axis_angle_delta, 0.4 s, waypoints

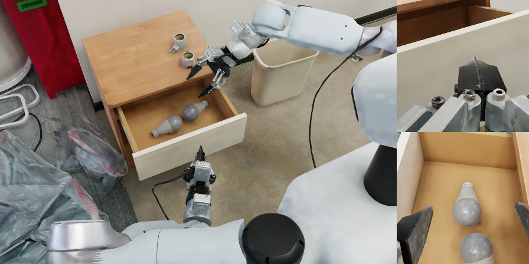R 582 76 498, 5 76 -65, 99 5 13, 72. L 422 132 413, 88 -47 -9, -48 -87 -12, 0. Camera -124 414 1393, 51 -25 -82, -44 -90 1

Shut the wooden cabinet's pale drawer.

right position: 0.7 -0.4 1.2; rotation: 0.87 -0.40 -0.28 0.3; gripper: 7.3
left position: 3.5 -0.2 -1.6; rotation: 0.09 -0.06 0.99 1.7
